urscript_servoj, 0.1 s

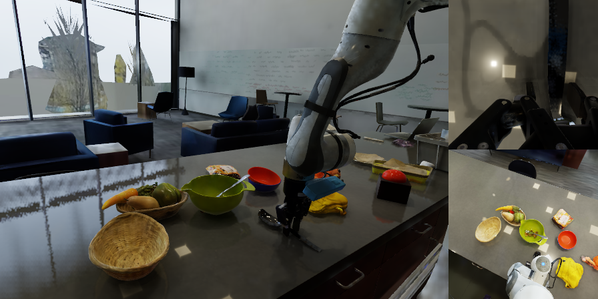R joints 6 13 -3 -156 9 169 -6, 385 7 14, -1 0 -100, 1 100 0, 41. Camera -24 608 446, 75 -60 -27, -61 -79 5
servoj([0.1030, 0.2274, -0.0574, -2.7291, 0.1524, 2.9488, -0.1103])
rq_move(134)

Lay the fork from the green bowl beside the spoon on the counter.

servoj([0.1161, 0.1811, -0.0708, -2.7427, 0.1363, 2.9203, -0.0962])
rq_move(133)
